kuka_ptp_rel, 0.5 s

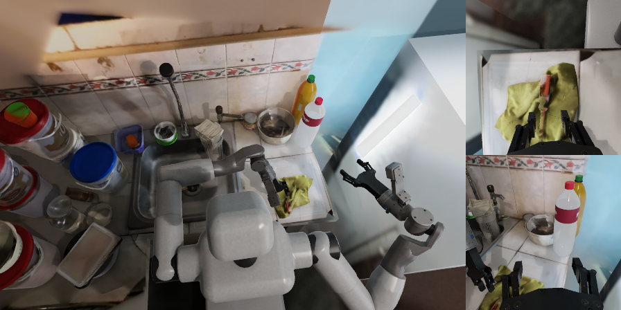R joints -48 30 89 -124 51 44 67, 262 -423 477, 89 40 -24, 41 -91 1, 72. L joints -85 1 93 -83 -15 -11 -64, 268 -205 237, -31 -42 -85, -10 91 -41, 38. Camera -101 22 1325, 48 -3 -88, -11 -99 -2

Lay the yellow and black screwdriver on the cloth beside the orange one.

L: PTP_REL {A1 6.24, A2 26.88, A3 -12.40, A4 -15.95, A5 -2.65, A6 23.50, A7 -5.36}
L: GRIP(38.3)
